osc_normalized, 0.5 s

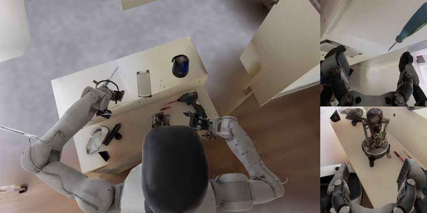R 340 -104 164, 25 91 -34, 97 -26 0, 94. L 508 254 225, 48 -10 -87, 41 91 12, 92. Camera 70 16 1243, 32 -1 -95, -4 -100 -1

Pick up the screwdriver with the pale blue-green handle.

[0.000, 0.000, 0.000, 0.000, 0.000, 0.000, -0.54, 0.140, 0.288, 0.009, 0.013, 0.270, -0.077, -0.55]
